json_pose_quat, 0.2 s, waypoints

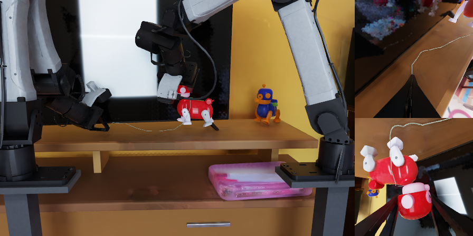R 338 -23 147, 72 -21 -66, 36 93 10, 61. L 329 213 27, 58 -58 -58, -70 -71 1, 0. Camera -516 31 232, 98 -5 -21, -5 -100 0
{"right": {"position": [0.338, -0.023, 0.147], "rotation": [0.413, 0.188, 0.891, -0.029], "gripper": 0.061}, "left": {"position": [0.329, 0.213, 0.027], "rotation": [0.177, 0.822, -0.337, 0.423], "gripper": 0.000}}

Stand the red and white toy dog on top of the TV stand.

{"right": {"position": [0.338, -0.024, 0.152], "rotation": [0.413, 0.199, 0.888, -0.021], "gripper": 0.021}, "left": {"position": [0.328, 0.212, 0.027], "rotation": [0.178, 0.821, -0.341, 0.421]}}
